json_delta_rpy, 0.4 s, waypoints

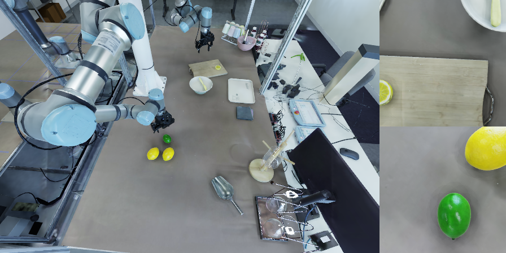R 207 -524 100, 0 0 -100, -74 -68 0, 78. L 454 236 216, 0 1 -100, -91 -41 0, 88. Camera 423 -1134 997, -4 58 -81, 100 7 1

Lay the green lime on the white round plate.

{"right": {"position": {"x": 24.4, "y": -33.7, "z": -45.4}, "rotation": {"roll": 0.0, "pitch": 0.0, "yaw": -1.7}}, "left": {"position": {"x": -0.6, "y": 1.3, "z": -0.3}}}
